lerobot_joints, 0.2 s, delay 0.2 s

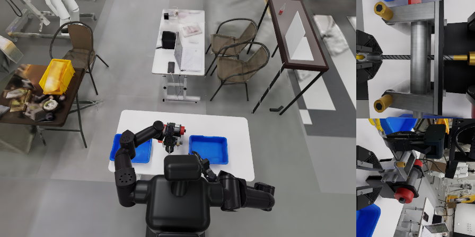R joints -7 -58 69 -110 -34 -17 -25, 347 -91 225, 78 52 -34, 56 -83 -1, 27. L joints -63 21 -85 -64 148 50 72, 386 72 162, -19 1 -98, -10 -99 0, 13. Camera -139 14 1605, 49 0 -87, 4 -100 2
{"right_j1.pos": -6.7, "right_j2.pos": -58.2, "right_j3.pos": 68.5, "right_j4.pos": -110.3, "right_j5.pos": -33.6, "right_j6.pos": -17.2, "right_j7.pos": -25.4, "right_grip.pos": 26, "left_j1.pos": -63.2, "left_j2.pos": 21.2, "left_j3.pos": -85.4, "left_j4.pos": -64.1, "left_j5.pos": 147.9, "left_j6.pos": 50.0, "left_j7.pos": 72.4, "left_grip.pos": 12}

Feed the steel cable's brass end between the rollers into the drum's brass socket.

{"right_j1.pos": -6.7, "right_j2.pos": -58.2, "right_j3.pos": 68.5, "right_j4.pos": -110.3, "right_j5.pos": -33.6, "right_j6.pos": -17.2, "right_j7.pos": -25.4, "right_grip.pos": 26, "left_j1.pos": -66.0, "left_j2.pos": 18.9, "left_j3.pos": -88.8, "left_j4.pos": -59.4, "left_j5.pos": 148.8, "left_j6.pos": 51.4, "left_j7.pos": 69.4, "left_grip.pos": 0}
